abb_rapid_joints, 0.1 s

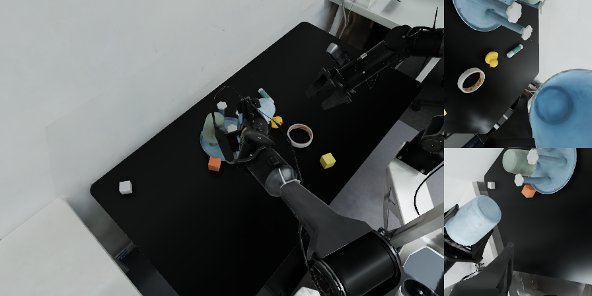R joints 5 75 -47 55 47 1, 294 -140 264, 38 64 -67, -32 -60 -74, 100. L joints -21 94 -65 -61 31 -40, 378 37 279, 47 -68 -57, 65 -17 74, 71. Camera 136 430 885, 35 -38 -86, -74 -67 0
T_ROB_R: MoveAbsJ [5.2,75.2,-46.9,54.7,47.3,1.0], vmax, fine, tool0;
T_ROB_R: g_MoveTo 100.4;
T_ROB_L: MoveAbsJ [-21.0,93.7,-65.2,-60.8,31.4,-39.7], vmax, fine, tool0;
T_ROB_L: g_MoveTo 71.4;

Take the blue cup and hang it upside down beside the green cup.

T_ROB_R: MoveAbsJ [6.1,80.8,-53.4,60.2,51.0,0.8], vmax, fine, tool0;
T_ROB_L: MoveAbsJ [-19.8,91.4,-63.9,-69.0,29.6,-36.0], vmax, fine, tool0;
T_ROB_L: g_MoveTo 60.4;
